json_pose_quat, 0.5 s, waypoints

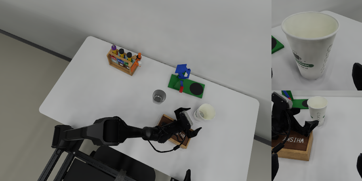R 104 -296 230, 84 4 -54, 5 -100 -1, 100. L 350 -237 86, 71 -63 -31, -66 -75 -1, 100. Camera 109 -19 869, 31 14 -94, 42 -91 0
{"right": {"position": [0.104, -0.296, 0.230], "rotation": [0.016, -0.878, -0.017, -0.478], "gripper": 0.100}, "left": {"position": [0.350, -0.237, 0.086], "rotation": [0.207, 0.755, -0.288, 0.551], "gripper": 0.100}}

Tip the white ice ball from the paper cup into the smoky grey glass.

{"left": {"position": [0.350, -0.239, 0.090], "rotation": [0.209, 0.754, -0.280, 0.557]}}
